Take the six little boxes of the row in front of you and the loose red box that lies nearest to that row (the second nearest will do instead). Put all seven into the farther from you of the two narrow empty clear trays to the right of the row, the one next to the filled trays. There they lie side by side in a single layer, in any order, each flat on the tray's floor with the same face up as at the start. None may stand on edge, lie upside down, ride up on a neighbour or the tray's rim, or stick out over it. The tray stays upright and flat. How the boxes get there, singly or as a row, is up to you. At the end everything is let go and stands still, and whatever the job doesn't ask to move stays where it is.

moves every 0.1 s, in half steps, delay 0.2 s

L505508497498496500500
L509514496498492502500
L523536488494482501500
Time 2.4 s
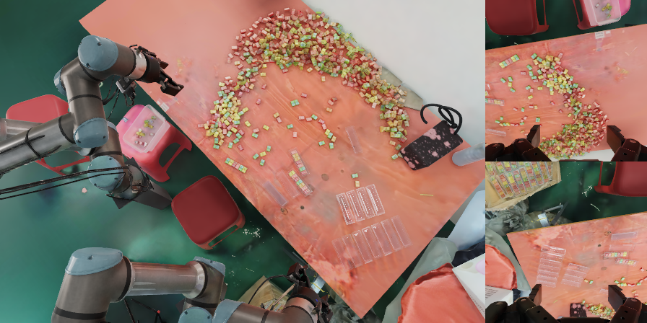C577 R550729219539588527444499583088 L447728371538588528444498583087

L534554482489472502500
L550580472485458503500
L563600467481448503500
L577622457477436504460
L586640452475428506460
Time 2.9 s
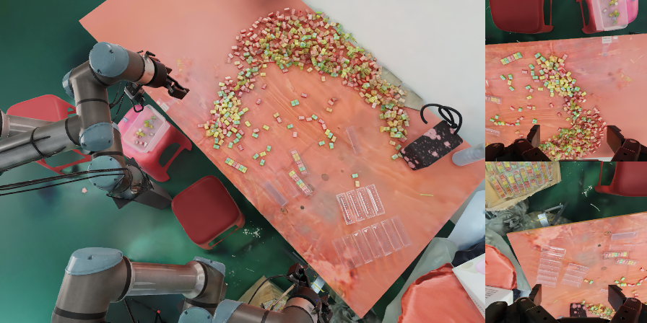C577 R550729219539588527444499583088 L452735369533590528433502574087

L595656446473420505460
L602670441470414507490
L607680438468408506460
L611688435468404506462
L612694433466404506477
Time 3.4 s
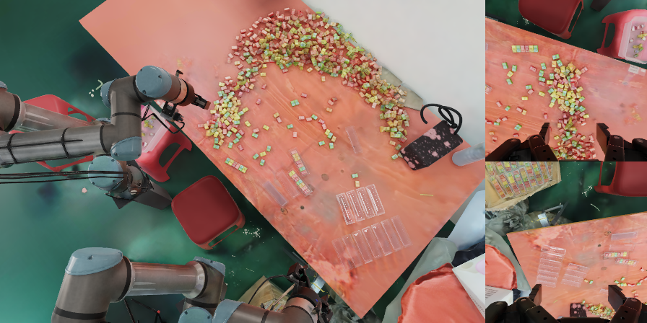C577 R550729219539588527444499583088 L466757361520595525410508542050

L612696433466404506480
L609696436468408506484
L605694438468410506494
L598686440470416507500
L591678445473420505500
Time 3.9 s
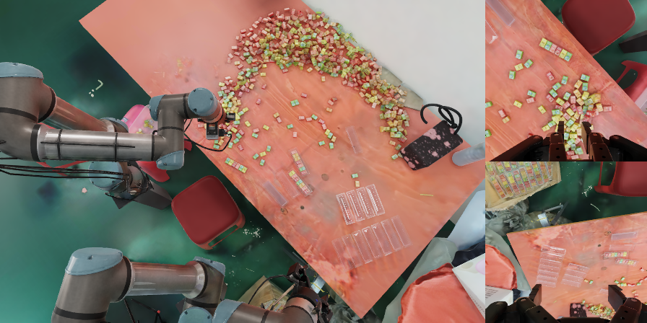C577 R550729219539588527444499583088 L483786352507599515401508492026

L582662452477430504500
L573652458479438504500
L557632468483452503500
L543616475487464502500
L529590485491478503500
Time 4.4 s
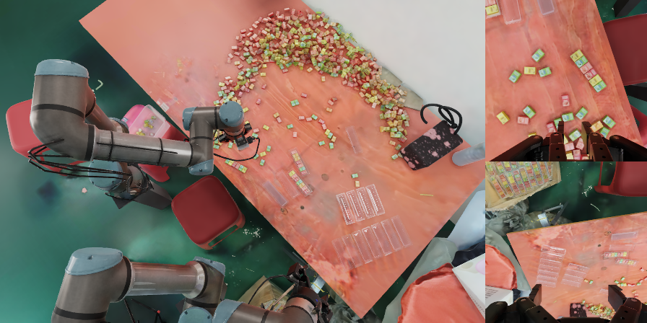C577 R550729219539588527444499583088 L495811344501600504410502456026

L518568491496486501500
L507546495498494502500
L502528498
L500516498
L500508498
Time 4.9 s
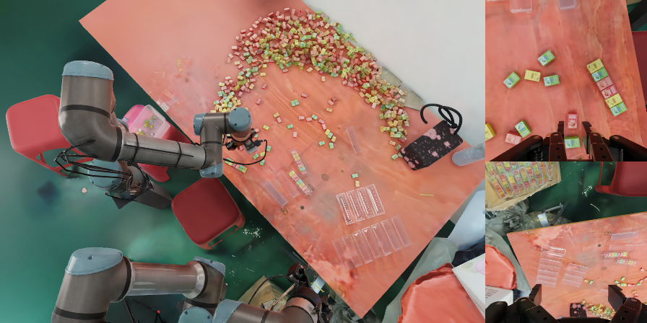C577 R550729219539588527444499583088 L499822342500600500415500447026

L500504500
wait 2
L498506500
L498512500
L496522499
L496530501
L496536501
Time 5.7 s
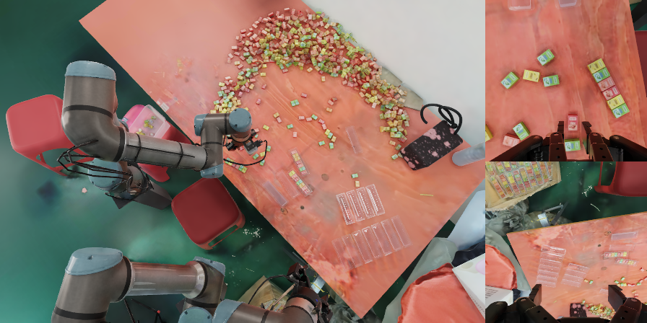C577 R550729219539588527444499583088 L499823342500600500415500447026

L498540502
L498536500
L498532500
L500522500
L500514500
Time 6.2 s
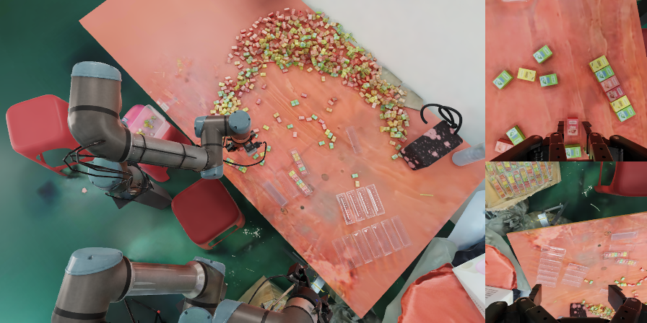C577 R550729219539588527444499583088 L499828342500600500415500447026

L500508500
L500506500
L498504500500498500473
L498504500500498500473
L498502500500498500473
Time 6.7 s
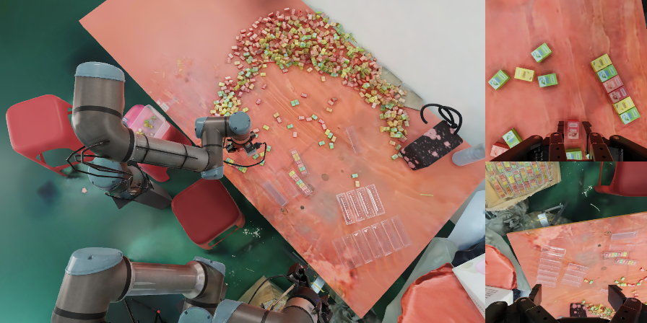C577 R550729219539588527444499583088 L499830342500600500415500447026

hold
L500500500500500500481
L500500500500500500486
L500500500500500500486
L500490500500500500486
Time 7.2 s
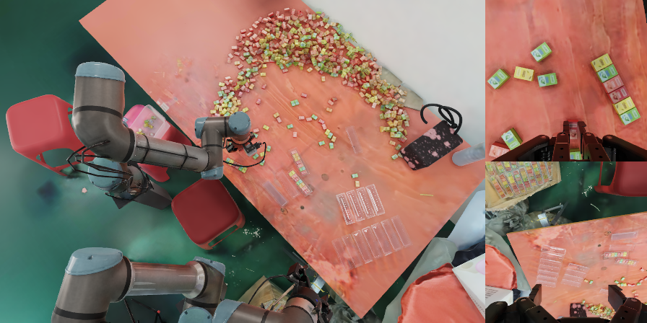C577 R550729219539588527444499583088 L498830342500600500415500447013

L500478500
L505462497500504500490
L509446494500506500490
L531452473500522500490
L553462455500538500490
L584474428500562500490
L608484406500582500490
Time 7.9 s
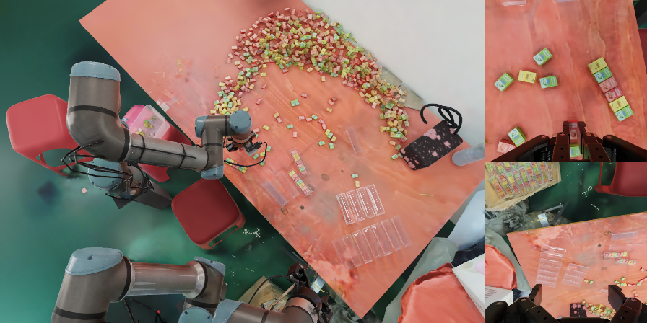C577 R550729219539588527444499583088 L501824340500600500412500453013

L635492382500602500490
L652496365500618500490
L667498351500628500490
L674500345500634500490
L674502345500634500490
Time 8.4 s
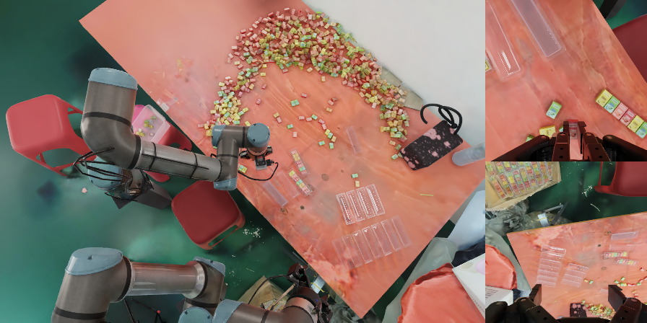C577 R550729219539588527444499583088 L519823325500600500400500497013

L672504346500632500490
L658508358500622500490
L643510371500610500490
L614510397500588500490
L588508418500568500490
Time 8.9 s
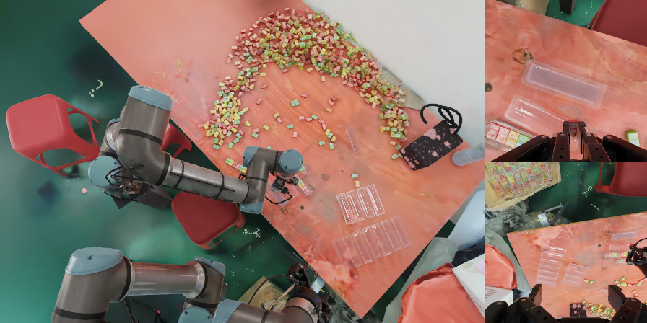C577 R550729219539588527444499583088 L544824303500600500420500561013

L559506446500544500490
L534502468500528500490
L517502483500514500490
L508500491500508500490
L503500494
